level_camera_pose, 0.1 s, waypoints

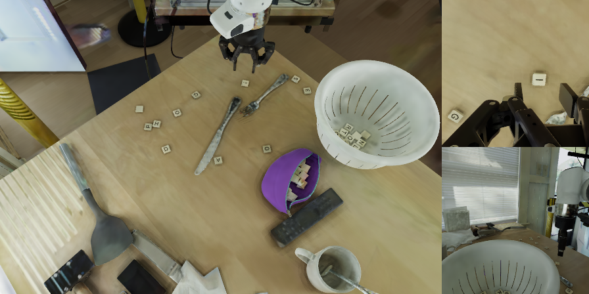R 62 656 563, -1 100 1, 98 1 -18, 46. Camera 721, 0 90 44, 100 0 0
R516664391499600501598501482046

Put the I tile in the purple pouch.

R517668389500600500598500481046
